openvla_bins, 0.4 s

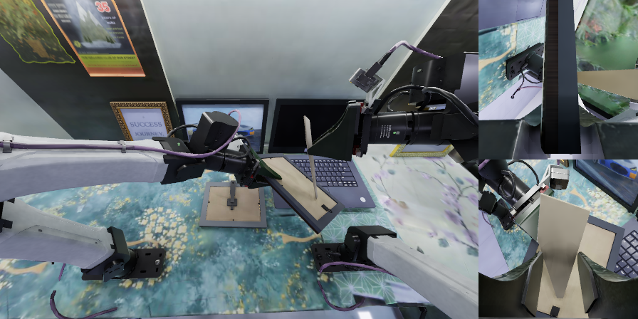R 172 -31 374, -85 -7 52, 51 -35 79, 43. L 89 48 425, 87 19 46, 42 -78 -46, 14. Camera 555, 1 -63 -78

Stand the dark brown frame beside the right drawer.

129 129 126 135 125 137 0 128 128 128 128 128 128 0
